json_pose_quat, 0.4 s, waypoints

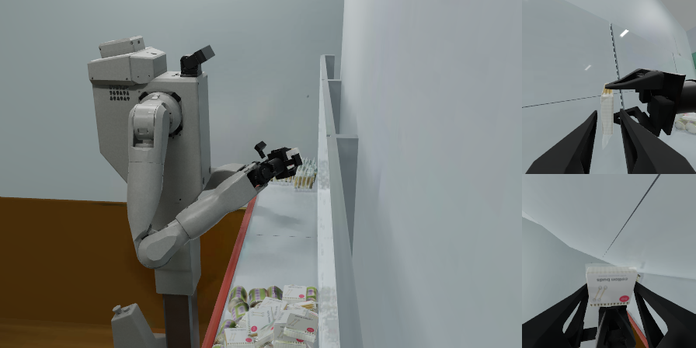R 469 13 275, 52 85 5, 38 -18 -91, 66. L 445 41 260, 70 -50 50, -50 -85 -15, 34. Camera 547 -1812 876, -10 93 -34, 99 11 0
{"right": {"position": [0.469, 0.013, 0.275], "rotation": [0.640, -0.688, 0.040, -0.340], "gripper": 0.066}, "left": {"position": [0.445, 0.041, 0.260], "rotation": [0.193, 0.460, -0.193, 0.845], "gripper": 0.034}}

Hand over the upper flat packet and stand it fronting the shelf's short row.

{"right": {"position": [0.468, 0.013, 0.274], "rotation": [0.638, -0.689, 0.040, -0.342], "gripper": 0.061}, "left": {"position": [0.447, 0.039, 0.260], "rotation": [0.192, 0.459, -0.195, 0.845], "gripper": 0.023}}
